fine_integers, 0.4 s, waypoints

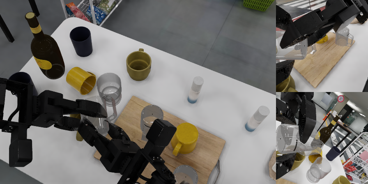R 397 225 180, 42 85 -32, 48 -50 -72, 66. L 404 218 176, 44 -61 -66, -35 56 -75, 66. Camera 183 -15 837, 45 24 -86, 47 -88 0
39697,22454,17952,-19603,-2520,-7788,6617,40368,21824,17615,-7643,25235,-11241,6604

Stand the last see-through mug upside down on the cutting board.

39673,22571,18048,-19618,-2536,-7771,2530,40246,21741,17714,-7584,25269,-11255,9220
